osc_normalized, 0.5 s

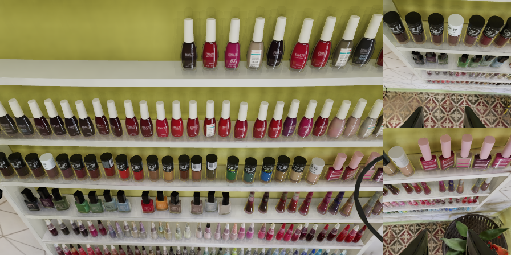R 328 -370 140, 72 -3 -69, -4 -100 0, 33. L 328 348 139, 72 5 -70, 6 -100 -1, 34. Camera 66 -16 503, 77 3 -63, 2 -100 -1

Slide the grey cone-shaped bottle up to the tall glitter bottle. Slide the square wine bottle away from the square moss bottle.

[0.164, -0.202, -0.350, 0.002, -0.237, -0.003, 0.33, 0.162, 0.121, -0.356, 0.001, -0.248, -0.002, 0.32]
